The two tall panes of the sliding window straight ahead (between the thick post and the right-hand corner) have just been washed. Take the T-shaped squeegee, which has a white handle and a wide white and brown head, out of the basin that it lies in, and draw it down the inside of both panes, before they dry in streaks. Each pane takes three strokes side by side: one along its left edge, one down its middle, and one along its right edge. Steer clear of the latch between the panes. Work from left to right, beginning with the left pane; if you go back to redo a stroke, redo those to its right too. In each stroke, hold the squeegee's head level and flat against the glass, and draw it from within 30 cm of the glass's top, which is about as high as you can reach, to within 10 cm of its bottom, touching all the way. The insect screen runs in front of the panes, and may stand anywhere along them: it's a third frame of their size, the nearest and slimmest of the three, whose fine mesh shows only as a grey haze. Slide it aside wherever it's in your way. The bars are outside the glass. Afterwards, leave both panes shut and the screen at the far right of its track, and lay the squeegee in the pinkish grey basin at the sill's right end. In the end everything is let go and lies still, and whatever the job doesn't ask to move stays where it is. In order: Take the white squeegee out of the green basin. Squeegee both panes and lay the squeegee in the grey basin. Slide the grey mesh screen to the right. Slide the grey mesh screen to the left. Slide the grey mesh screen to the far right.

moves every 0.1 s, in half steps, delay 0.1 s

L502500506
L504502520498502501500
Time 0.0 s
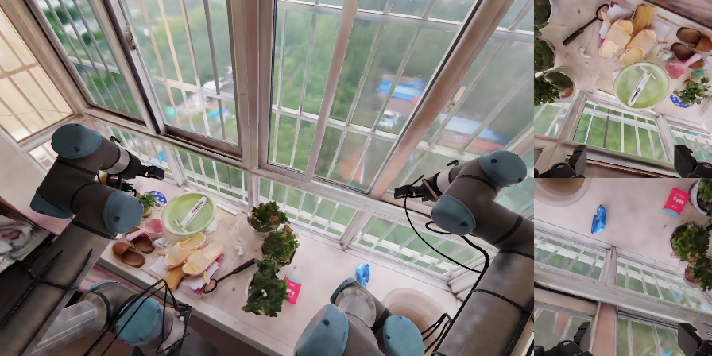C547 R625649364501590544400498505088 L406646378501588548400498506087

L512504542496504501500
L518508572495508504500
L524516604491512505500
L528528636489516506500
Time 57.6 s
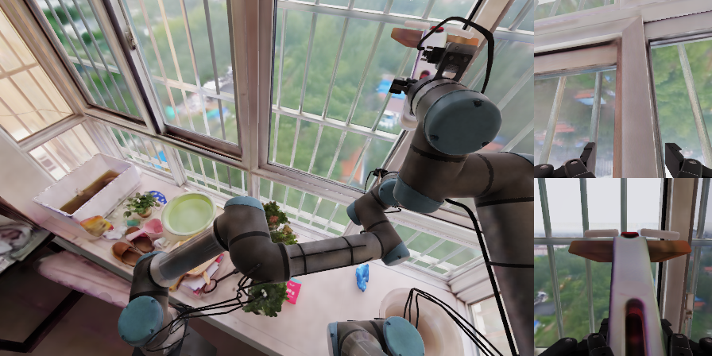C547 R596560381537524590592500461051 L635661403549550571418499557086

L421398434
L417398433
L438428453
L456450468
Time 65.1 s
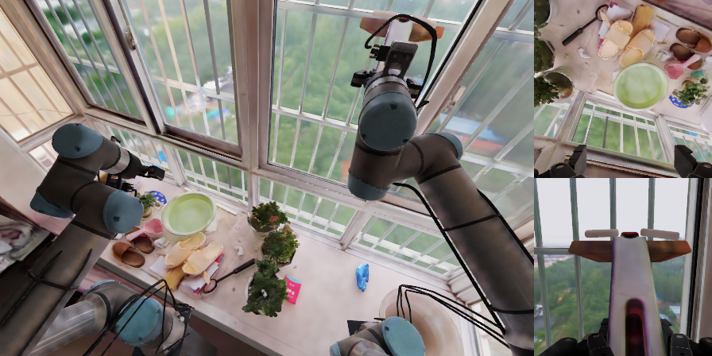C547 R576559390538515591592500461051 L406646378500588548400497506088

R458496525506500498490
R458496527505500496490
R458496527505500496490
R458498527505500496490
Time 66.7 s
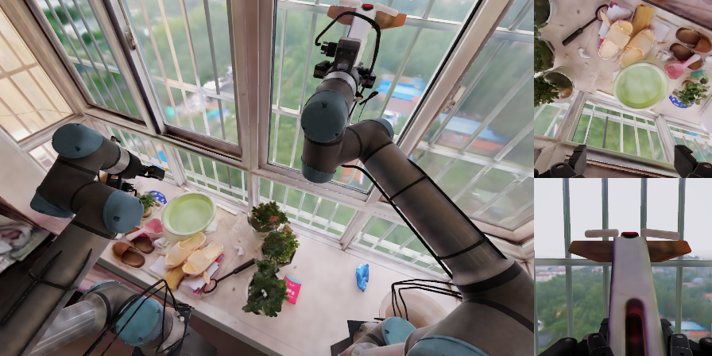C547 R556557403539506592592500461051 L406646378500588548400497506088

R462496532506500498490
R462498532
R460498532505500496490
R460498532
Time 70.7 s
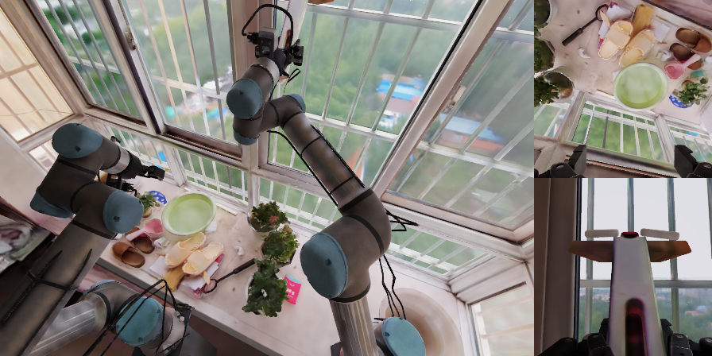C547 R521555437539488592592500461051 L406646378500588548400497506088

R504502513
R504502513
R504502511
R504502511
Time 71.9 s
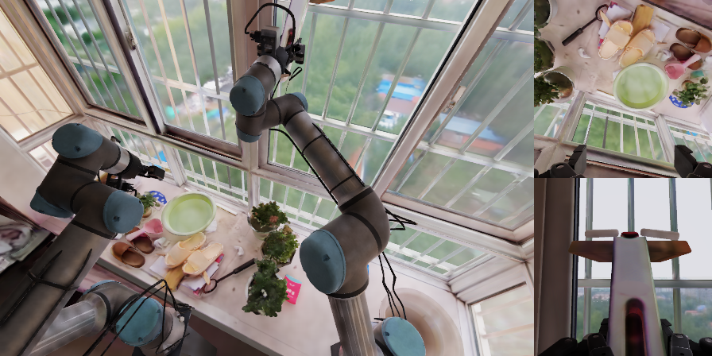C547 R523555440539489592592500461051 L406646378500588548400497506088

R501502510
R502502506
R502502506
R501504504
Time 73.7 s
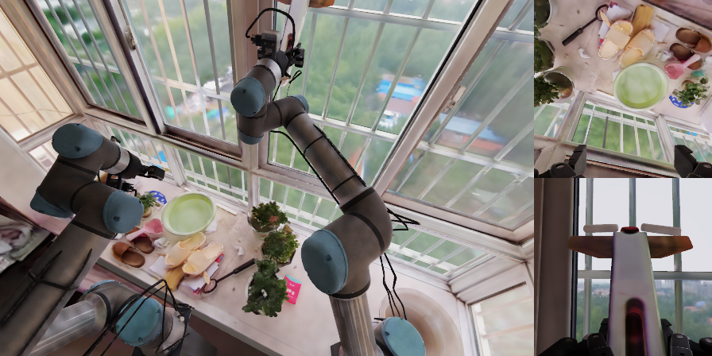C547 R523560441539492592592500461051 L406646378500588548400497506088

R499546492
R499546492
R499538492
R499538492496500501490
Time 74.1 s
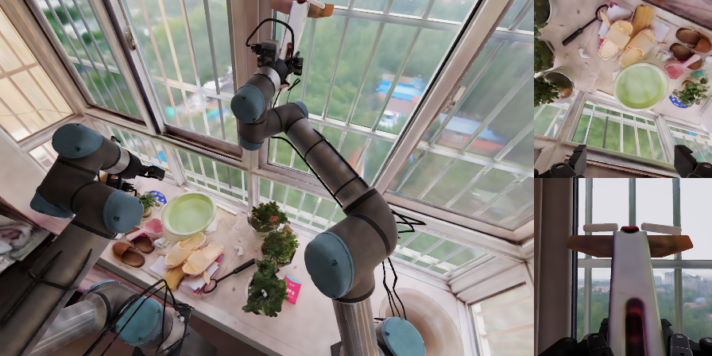C547 R523566441539494592592500461051 L406646378500588548400497506088

R499538492
R499540492496500501490
R499544492
R499544492497500503490
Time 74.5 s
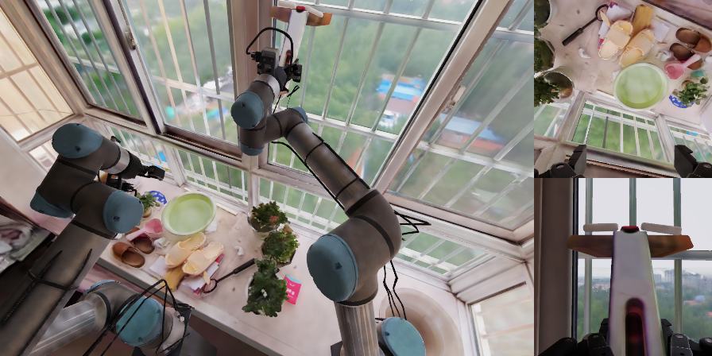C547 R523572440539495592592500461051 L406646378500588548400497506088

R499546492
R499546492497500503490
R499546492
R499538492496500501490
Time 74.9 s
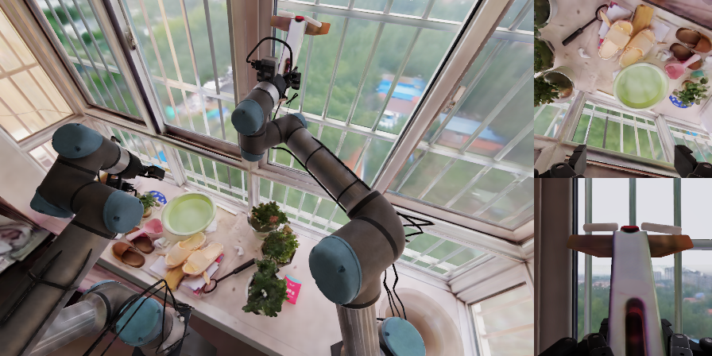C547 R522578440539497592592500461051 L406646378500588548400497506088

R499538492
R500538494496500501490
R500540494
R500544494
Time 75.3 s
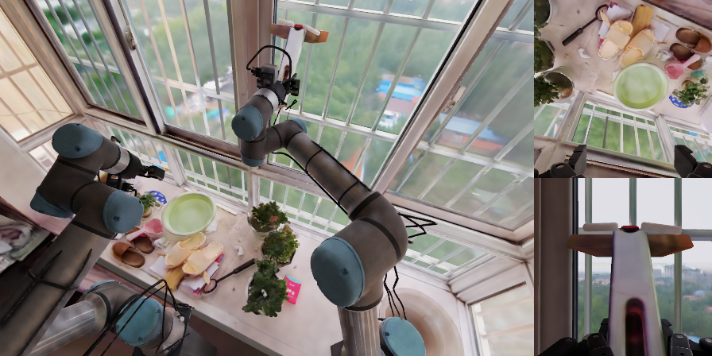C547 R522583440539499592592500461051 L406646378500588548400497506088

R500546494497500503490
R499546492
R499546492
R499546492497500503490
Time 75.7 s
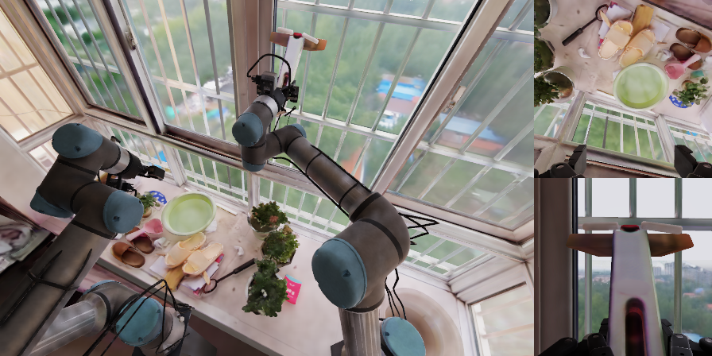C547 R522588440539500592592500461051 L406646378500588548400497506088

R500538494
R500538494
R500538494
R500540494498500501490
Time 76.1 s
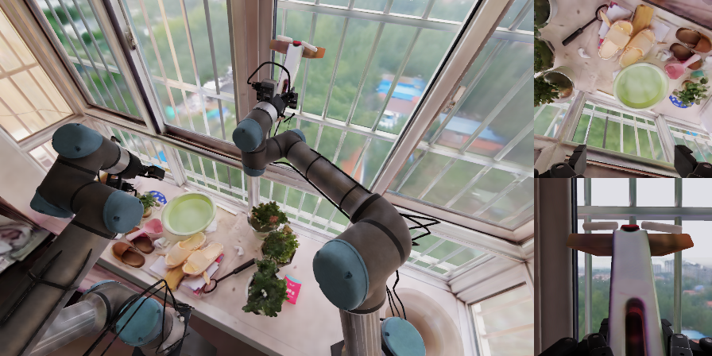C547 R522593439539501592592500461051 L406646378500588548400497506088

R500544494
R500544494
R500546494498500501490
R500546494
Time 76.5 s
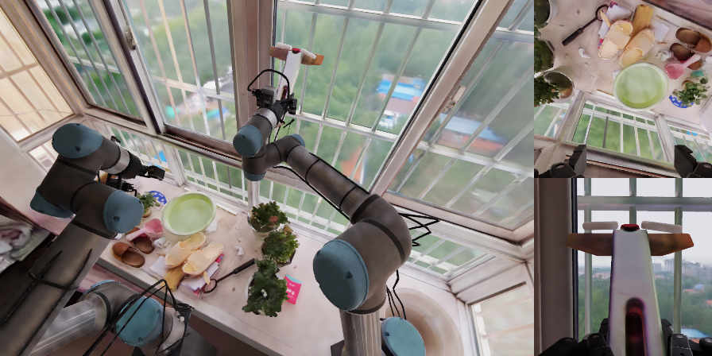C547 R522600439539502592592500461051 L406646378500588548400497506088

R498548494496500501490
R498538494
R498540494
R500540494
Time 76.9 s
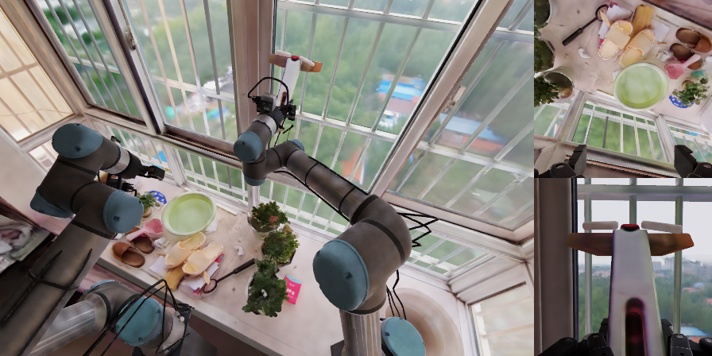C547 R522605439539504592592500461051 L406646378500588548400497506088

R500542494
R500544494499500503490
R499548496
R499550496
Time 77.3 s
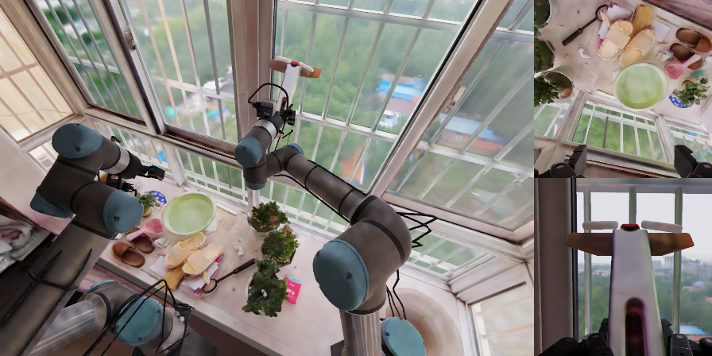C547 R522610439539504592592500461051 L406646378500588548400497506088

R497552497496500501490
R499552496
R499544496
R499544496
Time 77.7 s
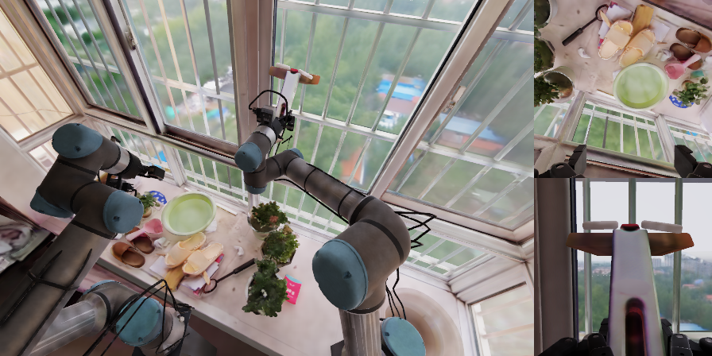C547 R522615438539505592592500461051 L406646378500588548400497506088

R497544497
R497546497498500501490
R497548497
R499550496
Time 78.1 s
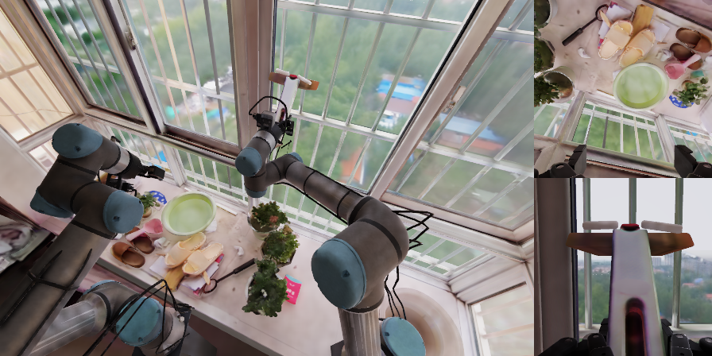C547 R522620438539506592592500461051 L406646378500588548400497506088

R499550496496500501490
R499552496
R499552496
R499544496
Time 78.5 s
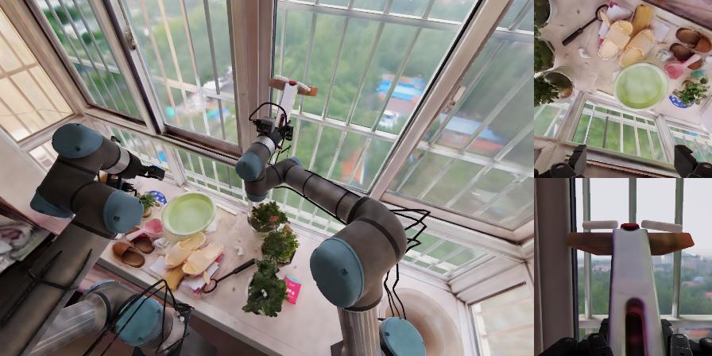C547 R522626438539507592592500461051 L406646378500588548400497506088

R497544497
R497544497498500501490
R497546497
R497548497496500501490
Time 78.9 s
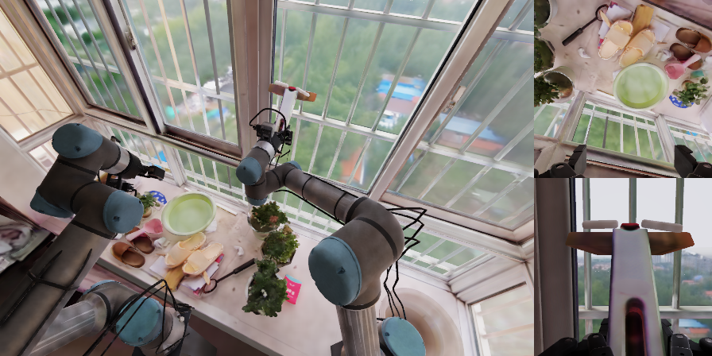C547 R522631438539508592592500461051 L406646378500588548400497506088

R499550496
R499552496
R499552496
R499552496498500501490
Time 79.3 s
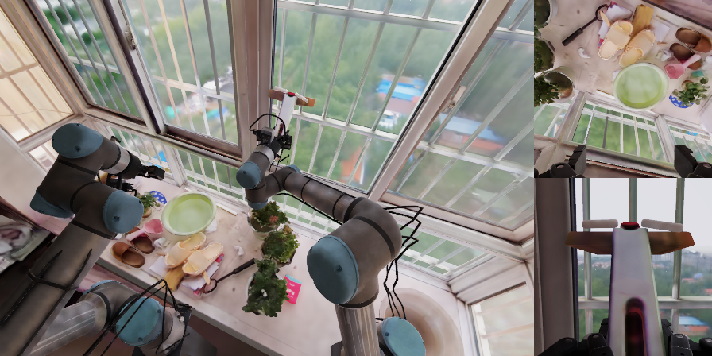C547 R522637438539509592592500461051 L406646378500588548400497506088

R499544496
R499544496498500501490
R499544496
R497546497496500501490
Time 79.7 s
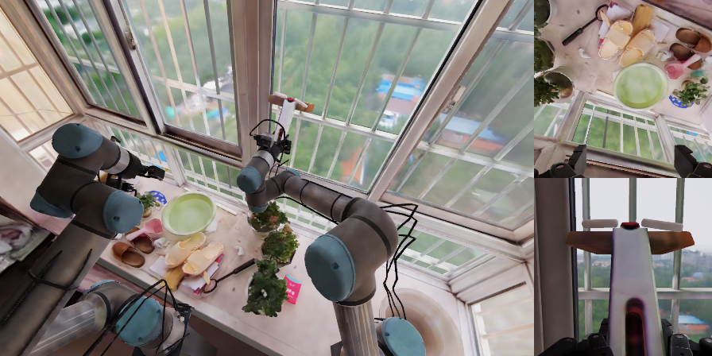C547 R522643438539510592592500461051 L406646378500588548400497506088

R497548497
R497550497
R497552497
R499552496497500503490
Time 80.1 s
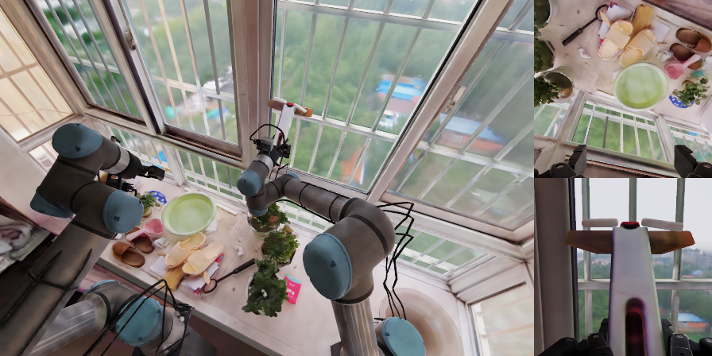C547 R522648438539511591592500461051 L406646378500588548400497506088

R499552496
R499544496
R499544496
R499544496
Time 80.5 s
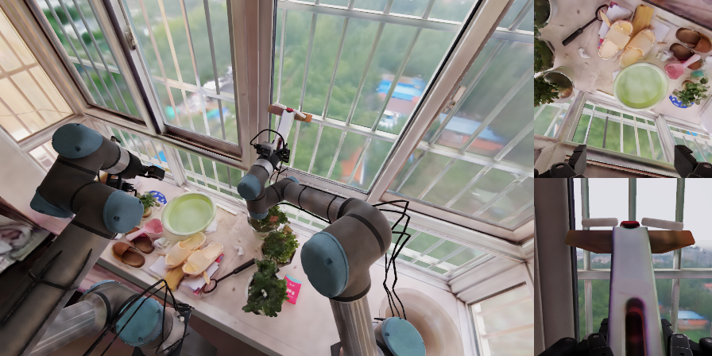C547 R522654438539513591592501461051 L406646378500588548400497506088

R499546496
R497548497498500501490
R497550497
R497550497496500501490
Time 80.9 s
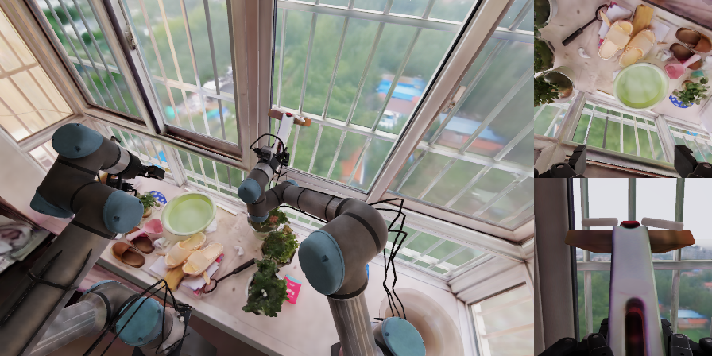C547 R522659437539513591592501461051 L406646378500588548400497506088

R499552496
R499552496
R499544496
R499544496
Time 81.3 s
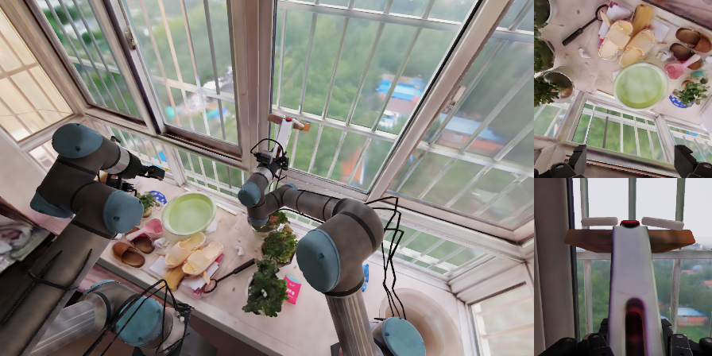C547 R522665437539514591592500460051 L406646378500588548400497506088

R499544496498500501490
R499546496
R497548497496500501490
R497550497
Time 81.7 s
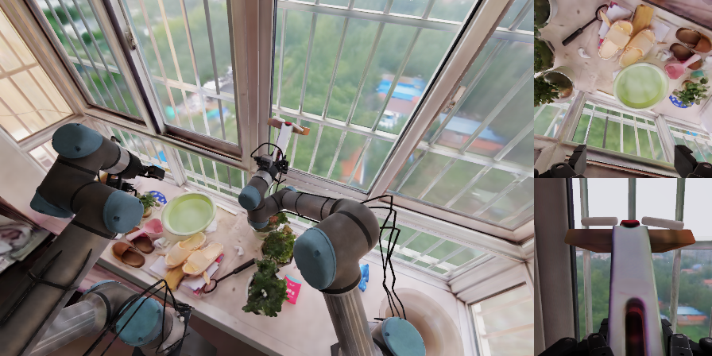C547 R522670437539515591592500460051 L406646378500588548400497506088

R497550497
R499552496
R499552496496498501490
R499544496
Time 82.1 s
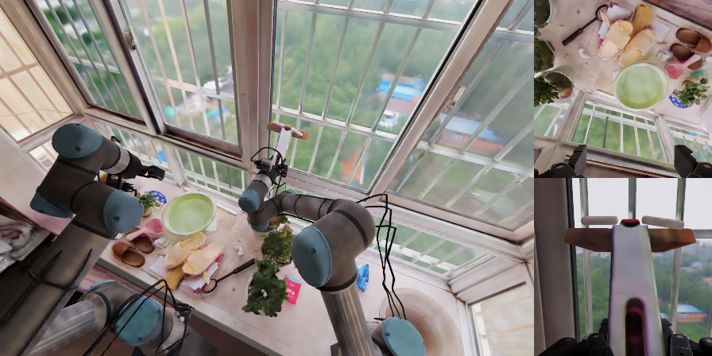C547 R522676437539516591592500460051 L406646378500588548400497506088

R499542496
R499544496
R499546498
R499548498498500501490
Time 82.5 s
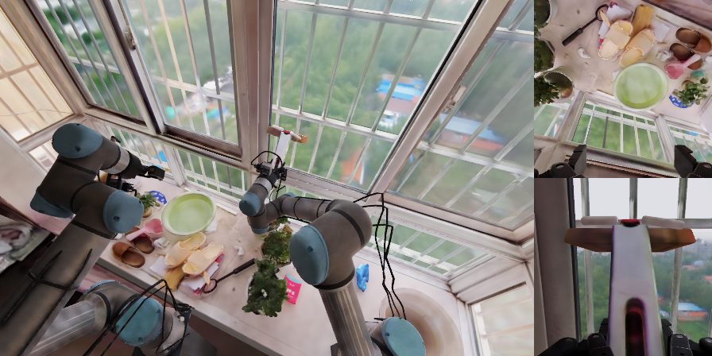C547 R521681437538517591592500461051 L406646378500588548400497506088

R499550498
R501550497
R501552497496500501490
R501552497
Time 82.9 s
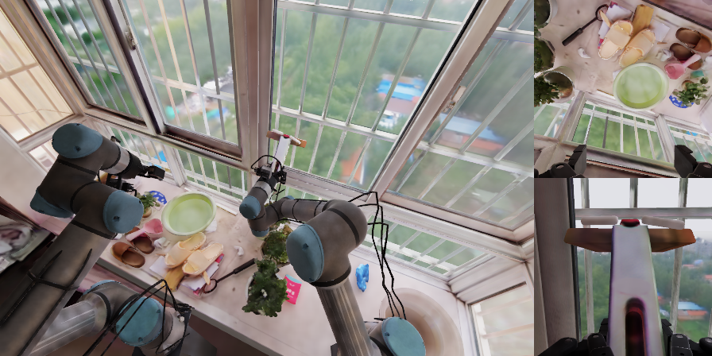C547 R521687437538518591592500461051 L406646378500588548400497506088

R501542497
R501542497
R499544498
R499546498498500501490
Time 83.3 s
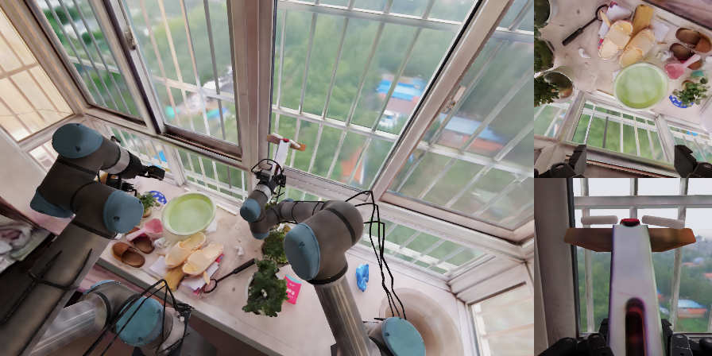C547 R521692437538519590592500461051 L406646378500588548400497506088

R499548496
R499550496496500501490
R501550496
R499552496
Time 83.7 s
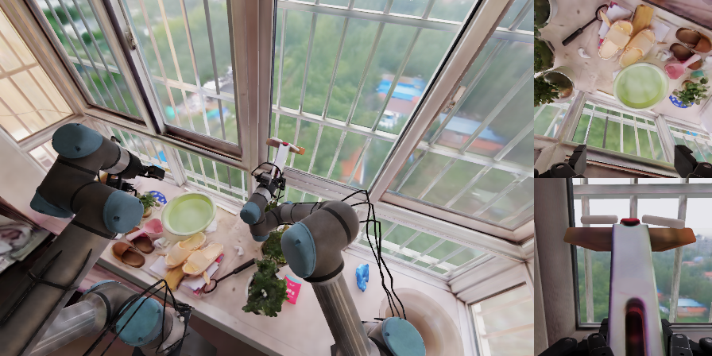C547 R521698437538520590592500461051 L406646378500588548400497506088

R499552496
R499542498498500501490
R499542498
R499542498496500501490
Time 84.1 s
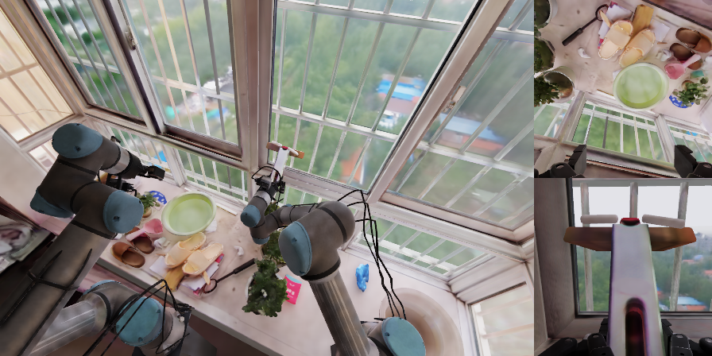C547 R521704437538521590592500461051 L406646378500588548400497506088

R499546496
R501548496
R501550496
R501552496498500501490
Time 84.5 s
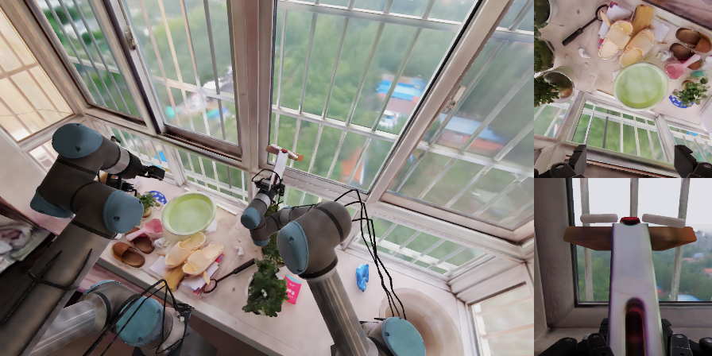C547 R521710436538523590592500461051 L406646378500588548400497506088

R501552496
R499552498496500501490
R499542498
R499542498
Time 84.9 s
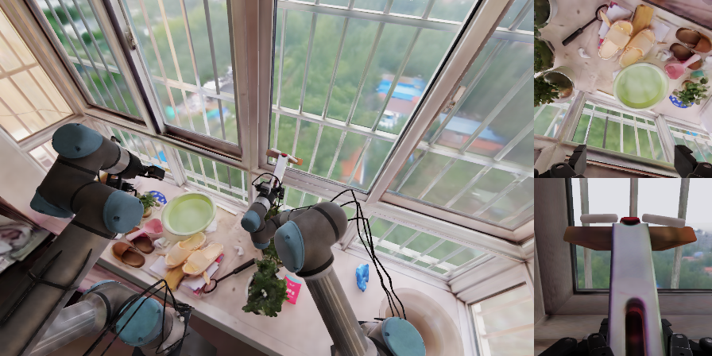C547 R521715436538524589592500461051 L406646378500588548400497506088

R499542498
R499544498
R499546498499500503490
R499548498
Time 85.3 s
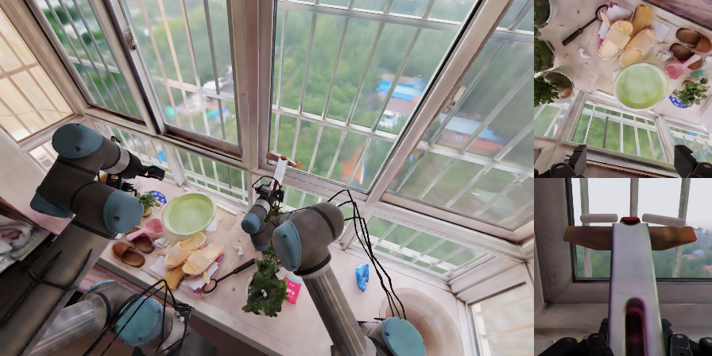C547 R521720436538525589592500461051 L406646378500588548400497506088

R499548498
R499548498496500501490
R499548498
R499540498
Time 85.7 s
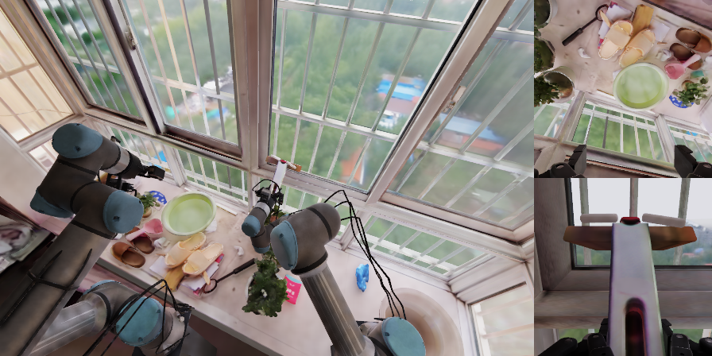C547 R521726436538526589592500461051 L406646378500588548400497506088

R501482489
R501424478502500499490
R510374467
R518334460506500498490
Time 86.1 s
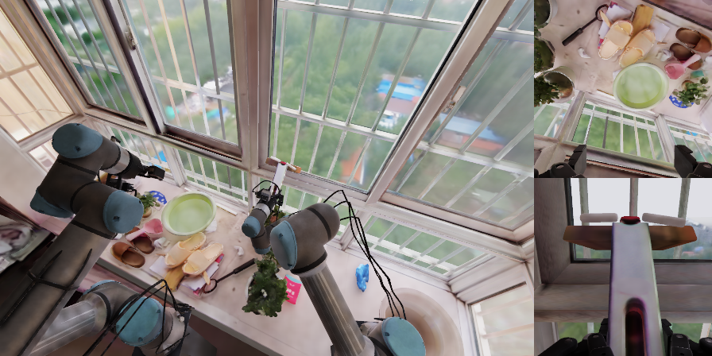C547 R521724435538526589592500461051 L406646378500588548400497506088

R516364467
R523356469
R528350472504500499490
R535332473
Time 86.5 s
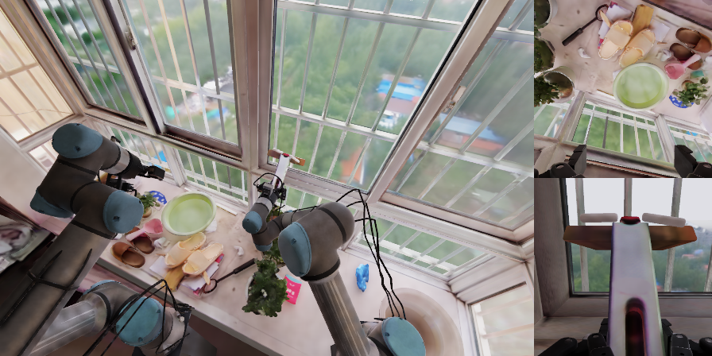C547 R523706431538524589592500461051 L406646378500588548400497506088

R540318476506500498490
R534358482
R535354484
R537350484504500499490
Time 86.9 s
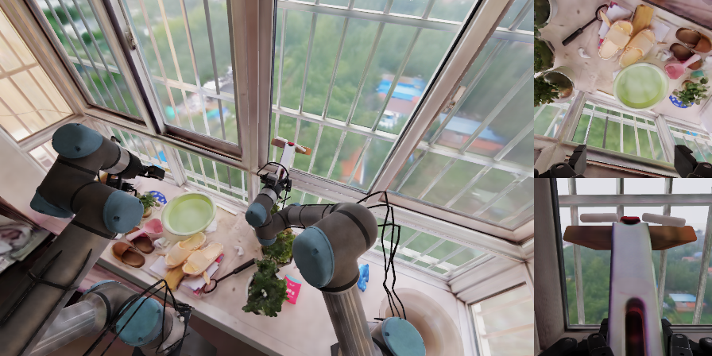C547 R528687429538523590592500461051 L406646378500588548400497506088

R540334482506500498490
R544318481
R535358484
R537354484
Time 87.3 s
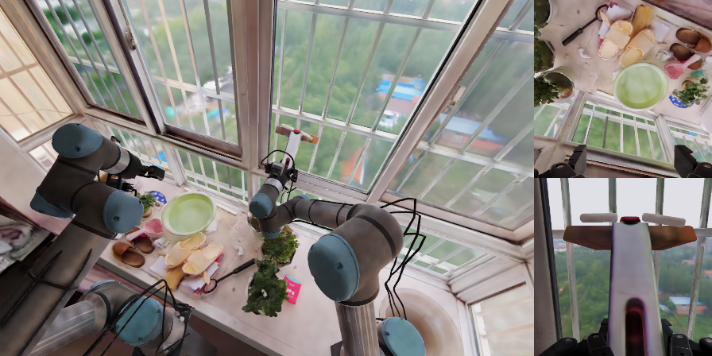C547 R532667427538521590592500461051 L406646378500588548400497506088

R537348484504500499490
R540332482506500498490
R534364487
R535356486
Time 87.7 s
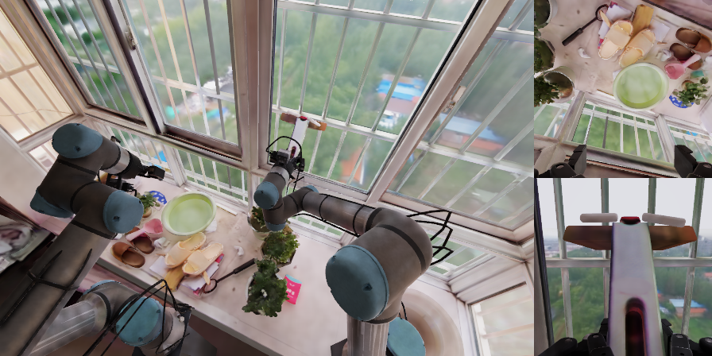C547 R537648425538519590592500461051 L406646378500588548400497506088

R537348485506500498490
R539332483
R531364485
R535356484
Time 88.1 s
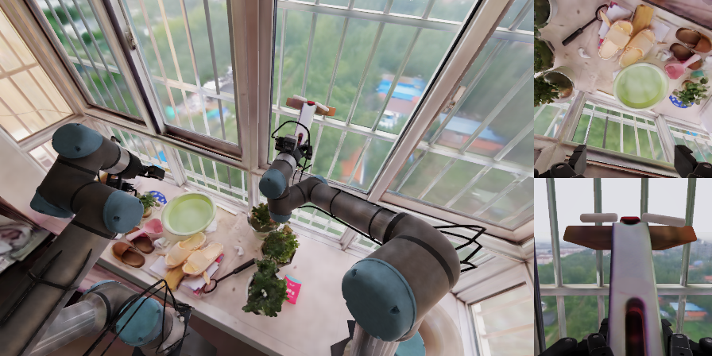C547 R541632424538517591592500461051 L406646378500588548400497506088

R537348484504500499490
R540332482506500498490
R533364485
R535356484
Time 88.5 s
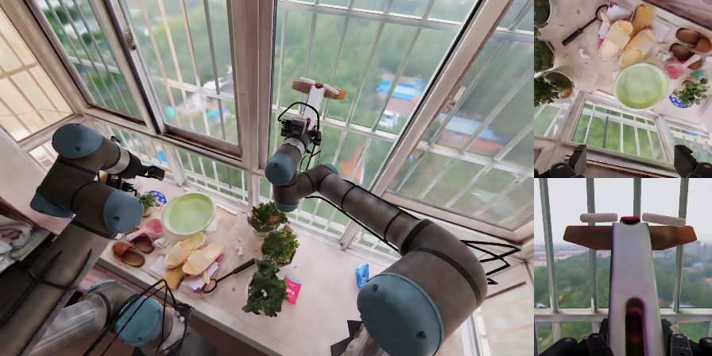C547 R545615423538516591592500461051 L406646378500588548400497506088

R537348484506500498490
R540332482
R533364485
R535356484504500499490
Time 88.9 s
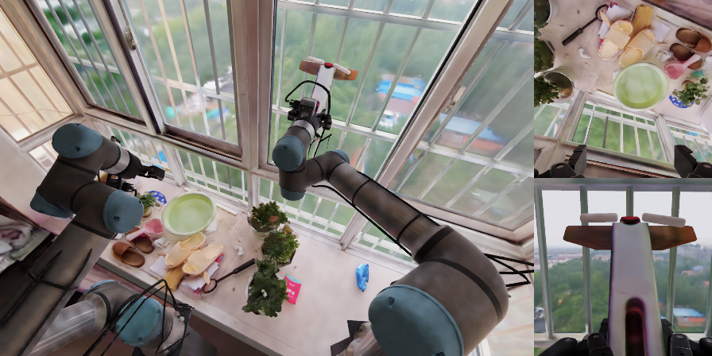C547 R549597421539514591592500461051 L406646378500588548400497506088

R537350484504500499490
R542332486506500498490
R534364489
R539356491
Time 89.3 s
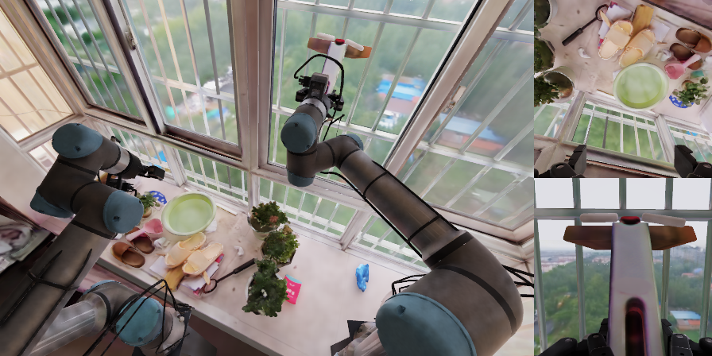C547 R553580420539512591592500461051 L406646378500588548400497506088

R544350500506500498490
R553332508
R542364507
R531404504
